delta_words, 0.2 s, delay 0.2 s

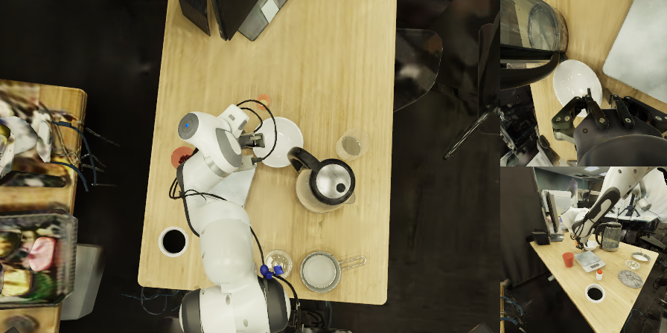R 19 1407 252, 50 87 1, -86 50 -7, 37. Camera 1447, 0 99 13, 100 0 0

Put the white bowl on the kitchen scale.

R left 1 down 4 away 4 tipaway 1 ccw 1 tipleft 1 open 1
